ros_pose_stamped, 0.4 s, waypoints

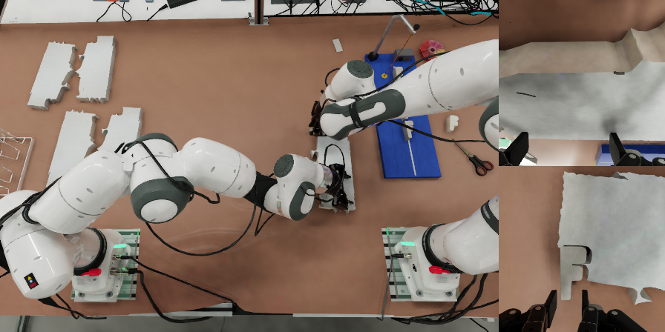R 425 -195 42, -1 17 -98, -100 -4 1, 32. L 193 -308 32, -3 -71 -71, 100 -3 0, 88. Camera -64 18 1047, 33 2 -94, -1 -100 -2
right_pose: {position: {x: 0.4254, y: -0.1951, z: 0.0424}, orientation: {x: -0.718, y: 0.691, z: 0.065, w: 0.058}}
right_gripper: {position: 0.0319}
left_pose: {position: {x: 0.1930, y: -0.3081, z: 0.0323}, orientation: {x: 0.664, y: 0.643, z: -0.275, w: 0.265}}
left_gripper: {position: 0.0882}

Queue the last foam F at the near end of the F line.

right_pose: {position: {x: 0.4312, y: -0.1950, z: 0.0189}, orientation: {x: -0.718, y: 0.690, z: 0.064, w: 0.059}}
right_gripper: {position: 0.0313}
left_pose: {position: {x: 0.1921, y: -0.3071, z: 0.0276}, orientation: {x: 0.664, y: 0.644, z: -0.275, w: 0.262}}
